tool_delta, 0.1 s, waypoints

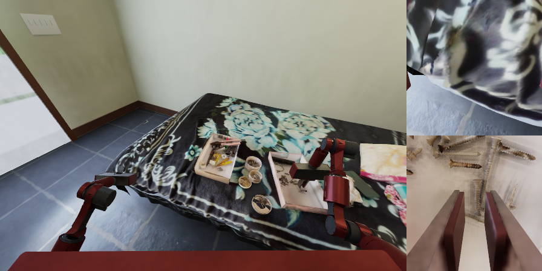R 545 680 442, 4 100 -3, 99 -5 -9, 14. L -421 649 486, -2 67 74, 100 3 -1, 92. Base. Camera 720, 0 61 79, 100 0 0

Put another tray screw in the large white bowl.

R499500512501502501498 L500500500500500501500 B500500500
